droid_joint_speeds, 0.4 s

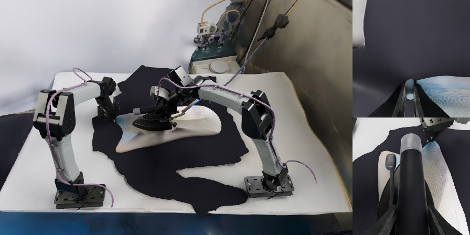R joints 45 129 111 -34 -37 -31, 327 70 170, -8 77 -64, 100 2 -10, 31. L joints -13 120 82 -53 0 -26, 370 314 34, -1 0 -100, 23 -97 0, 9. Camera -155 13 869, 53 -3 -85, -5 -100 1

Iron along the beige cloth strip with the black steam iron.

[0.06, 0.15, 0.19, -0.14, 0.00, 0.02, 1.00, 0.00, 0.00, 0.00, 0.00, 0.00, 0.00, 1.00]
